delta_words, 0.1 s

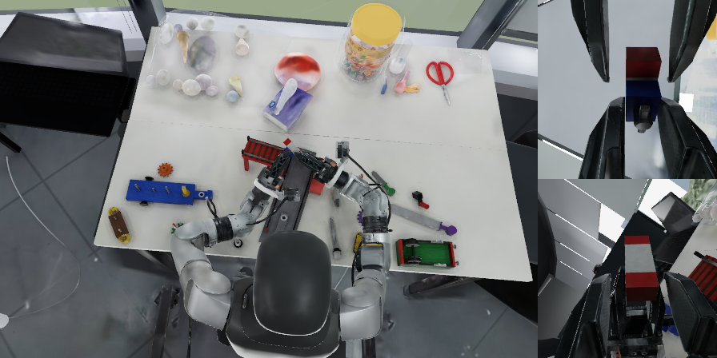R 86 799 404, -86 -21 47, 9 83 55, 38. L 58 801 408, 51 -52 69, 10 83 55, 20. Camera 993, 2 92 39, 100 -2 0

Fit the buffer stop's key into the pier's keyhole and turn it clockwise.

R close 4 L right 0 tipaway 0 close 14
